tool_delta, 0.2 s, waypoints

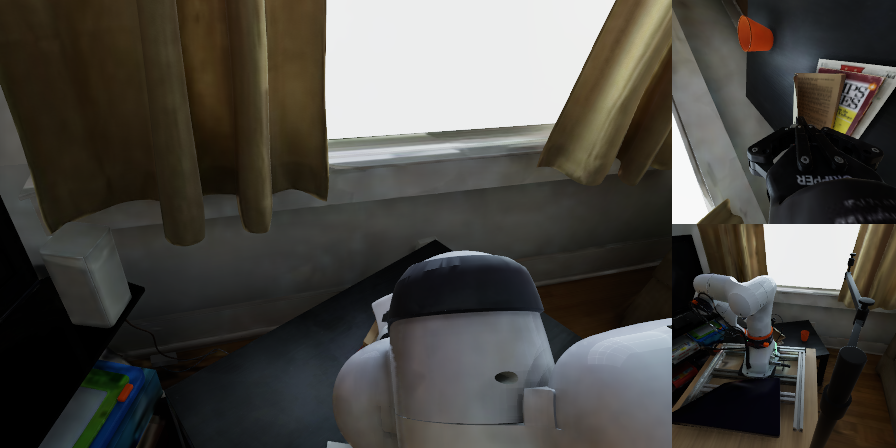R 210 749 609, 27 69 68, -33 72 -61, 2. Camera 863, 3 60 80, 100 -6 0

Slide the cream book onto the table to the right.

R533478522501504505498
